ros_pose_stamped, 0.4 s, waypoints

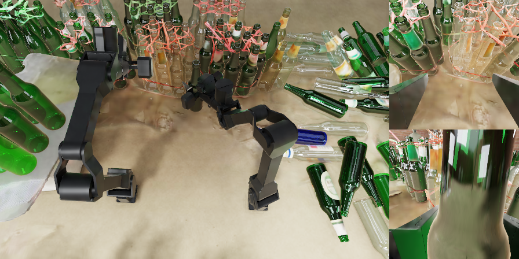R 409 34 156, 71 70 -11, 70 -71 1, 52. L 354 234 281, 75 1 -67, 2 -100 0, 85. Camera -174 -3 853, 47 1 -88, 5 -100 2
right_pose: {position: {x: 0.4088, y: 0.0336, z: 0.1558}, orientation: {x: -0.689, y: -0.286, z: -0.616, w: 0.251}}
right_gripper: {position: 0.0523}
left_pose: {position: {x: 0.3541, y: 0.2339, z: 0.2814}, orientation: {x: -0.913, y: -0.011, z: -0.409, w: 0.003}}
left_gripper: {position: 0.0852}

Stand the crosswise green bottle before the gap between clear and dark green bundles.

right_pose: {position: {x: 0.4157, y: 0.0361, z: 0.1445}, orientation: {x: -0.688, y: -0.288, z: -0.616, w: 0.254}}
right_gripper: {position: 0.0378}
left_pose: {position: {x: 0.3541, y: 0.2339, z: 0.2812}, orientation: {x: -0.913, y: -0.011, z: -0.409, w: 0.003}}
